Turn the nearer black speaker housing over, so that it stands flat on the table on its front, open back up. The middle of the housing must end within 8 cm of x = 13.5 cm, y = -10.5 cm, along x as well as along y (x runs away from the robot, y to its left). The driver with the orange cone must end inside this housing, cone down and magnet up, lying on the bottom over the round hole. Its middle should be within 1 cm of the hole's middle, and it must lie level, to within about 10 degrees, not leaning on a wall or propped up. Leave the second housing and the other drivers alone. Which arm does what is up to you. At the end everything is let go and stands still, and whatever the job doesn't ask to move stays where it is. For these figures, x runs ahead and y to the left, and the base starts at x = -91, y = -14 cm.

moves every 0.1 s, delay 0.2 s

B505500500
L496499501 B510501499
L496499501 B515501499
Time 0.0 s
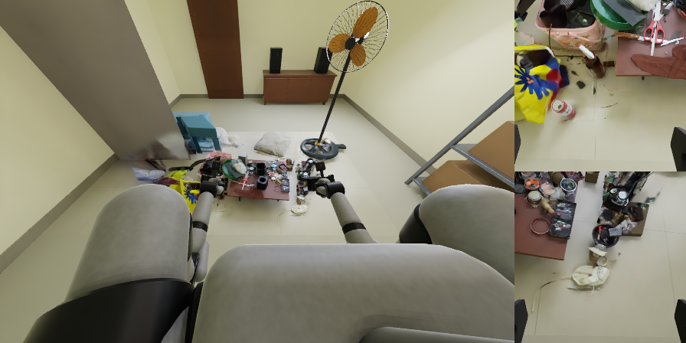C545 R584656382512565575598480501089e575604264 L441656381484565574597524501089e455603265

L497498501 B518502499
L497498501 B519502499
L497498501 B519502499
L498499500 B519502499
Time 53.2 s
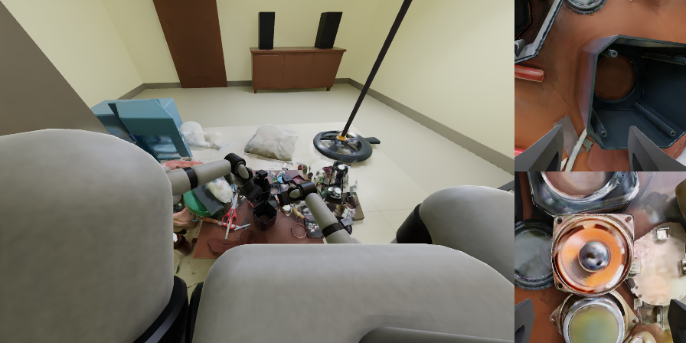C545 R536673366487589544595499530081e564608270 L497651348537593500567473431040e434564294

R492516513 L493493496495494487505
R495515515 L498489494494493483505
R498511513 L495486495494492482507
R498506509 L493487495494492482505
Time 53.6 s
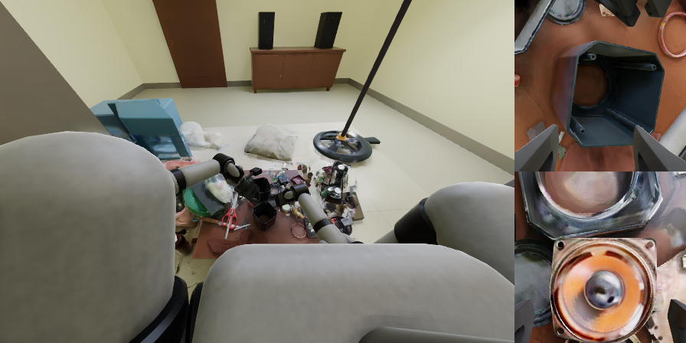C545 R533682370487589543595499531081e559607275 L496646347555583498565455439046e428563290

R500502507 L494488495493493481507
R501499506 L495488495493493481505e487506484
R501499504 L495487496494492482507e488507484
R501499504 L494489493494492482505
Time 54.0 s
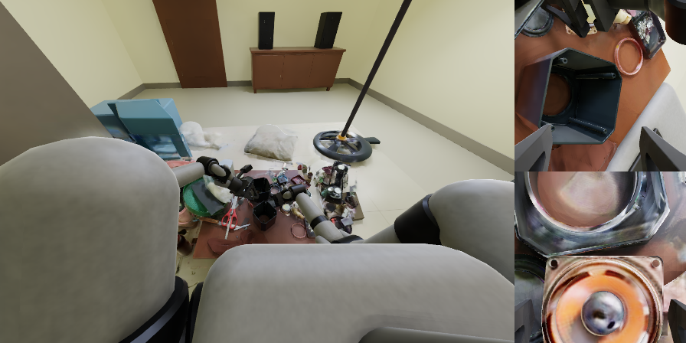C545 R532684371486589543595499531081e557605278 L494639347575566499557435450054e422562284

R501499504 L495488493493492481507
R501499504 L494487495494492481500
R501500503 L496492498497495489500
L495495497497496491500
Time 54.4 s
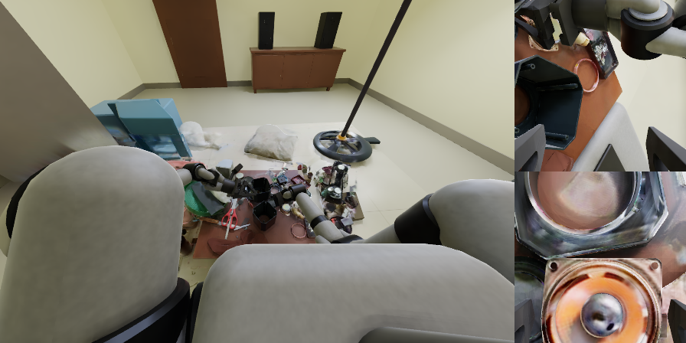C545 R532683372486589544595499531081e557605278 L492633345589545503543418462062e419564279

L497491498496496489500
L496491498496495488500
L497496499498497493500
L497497499498497494500
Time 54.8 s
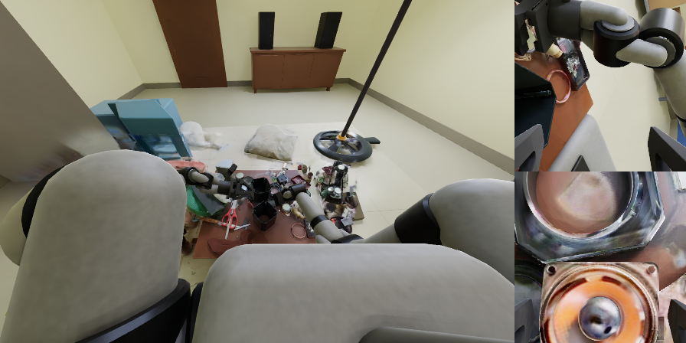C545 R532683372486589544595499531081e557605278 L491629344594533506533411468062e417564276

L497494500498497492500
L496494499497496491500
L496498499498497494500
L496499500499497496500
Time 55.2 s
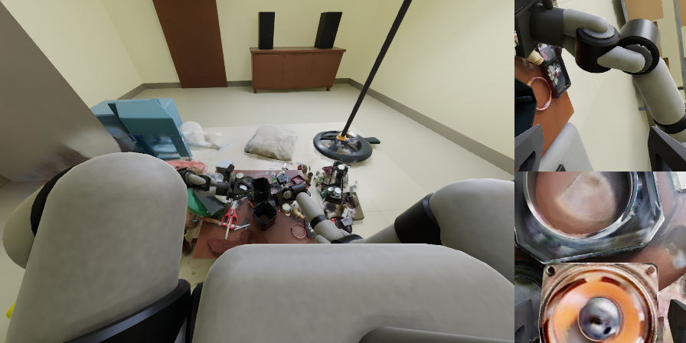C545 R532683372486589544595499531081e557605278 L491627343597524509526407472062e416564275

L497497501499497495500
L497498501499498496500
hold
hold
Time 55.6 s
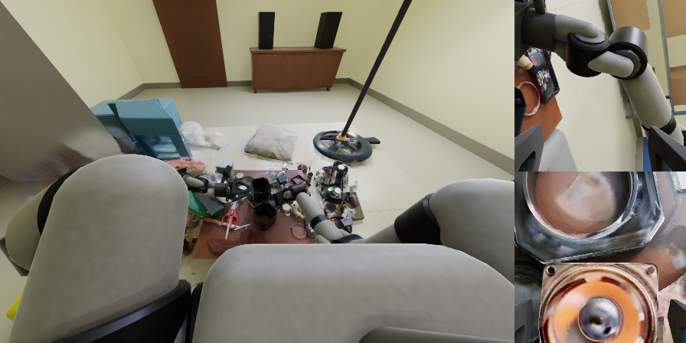C545 R532683372486589544595499531081e557605278 L490626343597520511522406475062e416565274

hold
hold
hold
hold
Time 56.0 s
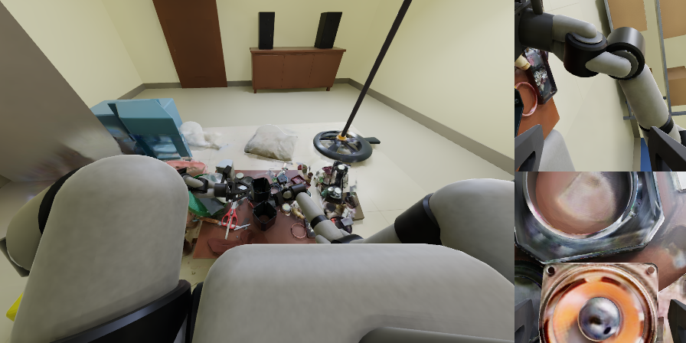C545 R532683372486589544595499531081e557605278 L490626343597519511522406475062e416565274

hold
hold
R500501500500500500460
R500501500500500500460
R500501500500500500460
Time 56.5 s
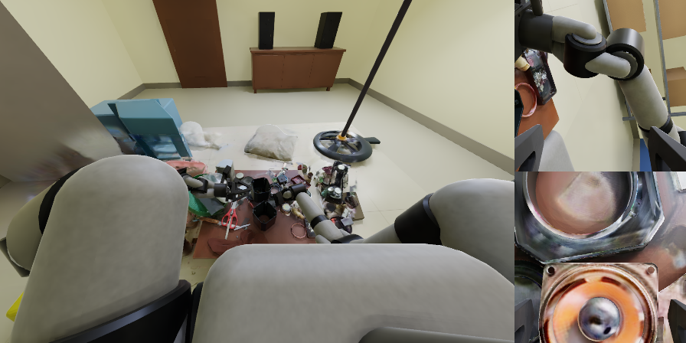C545 R532683372486589544595499531067e557605278 L490626343597519512521406475062e416565274

R500501499500500500460
R500501500500500500460
R500502499500500500460
R500495498
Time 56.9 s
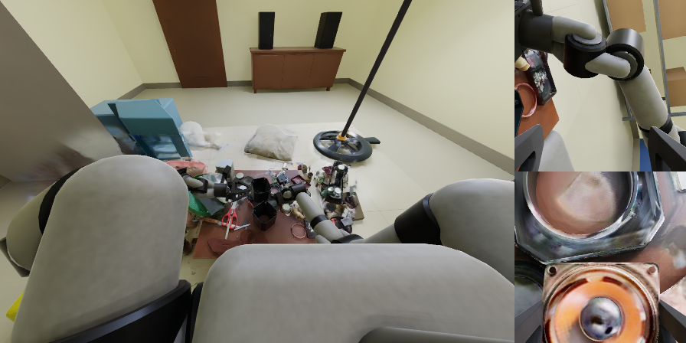C545 R532683372486589544595499531063e557605278 L490626343597519512521406475062e416565274

R500488498
R502475496
R504467493
R506463490499500501490
